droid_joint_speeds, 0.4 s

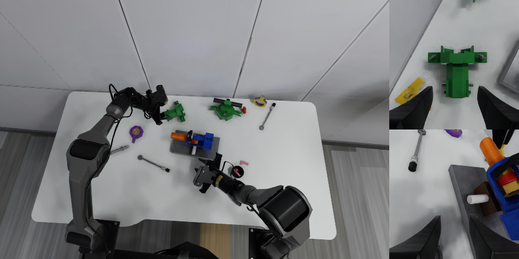R joints 40 106 -25 -9 -39 -29, 273 -50 53, 54 59 -60, 84 -37 39, 37. L joints -10 134 -106 -34 52 76, 506 116 69, 21 -48 -85, -92 -38 -2, 63. Camera 58 -45 958, 38 3 -92, 5 -100 -1

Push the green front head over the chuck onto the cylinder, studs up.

[0.00, 0.00, 0.00, 0.00, 0.00, 0.00, 0.62, 0.00, -0.01, 0.01, 0.00, -0.01, 0.00, 0.36]
